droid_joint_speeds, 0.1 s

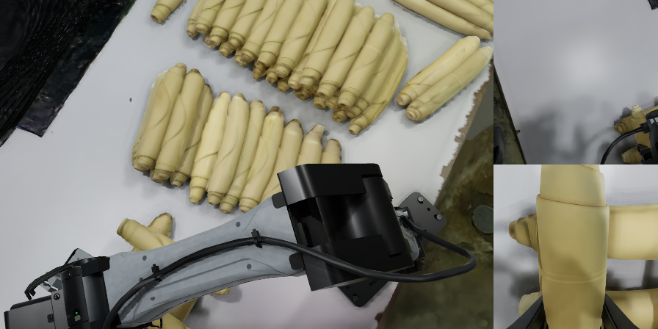R joints 63 113 87 -61 2 44, 179 110 62, 6 4 -100, 32 -95 -2, 35. L joints 13 78 98 -84 6 10, 276 277 296, 45 0 -89, 3 -100 2, 98. Camera 61 9 796, 22 -20 -95, -66 -75 0

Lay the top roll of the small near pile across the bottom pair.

[-0.02, 0.03, 0.04, -0.03, -0.03, -0.03, 0.65, 0.00, 0.00, 0.00, 0.00, 0.00, 0.00, 0.00]
